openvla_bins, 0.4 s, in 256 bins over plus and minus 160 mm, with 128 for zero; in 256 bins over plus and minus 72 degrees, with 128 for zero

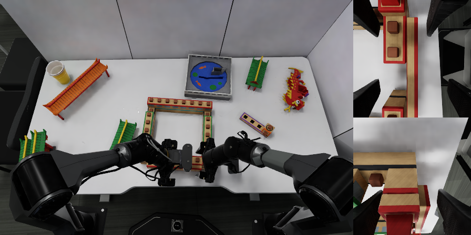R 81 163 804, -40 36 84, -8 90 -42, 74. L -11 167 785, 28 39 87, -6 92 -39, 97. Camera 852, -2 -42 -91

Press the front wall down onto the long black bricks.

144 113 96 133 125 121 191 93 113 122 126 116 136 250
